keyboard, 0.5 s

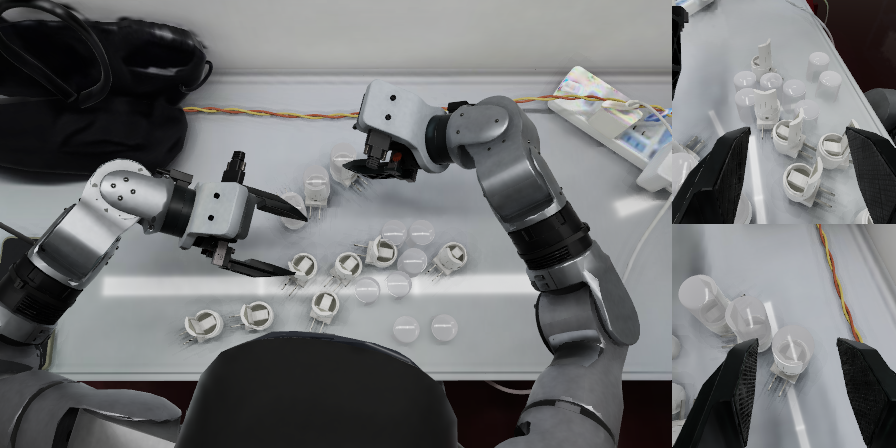R 24 604 220, -74 65 18, 25 1 97, 43. L -44 577 104, 89 42 -19, -21 -1 -98, 53. Camera 707, 0 98 21, 100 0 0

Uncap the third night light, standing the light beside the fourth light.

R> a15 f42 w1 x1
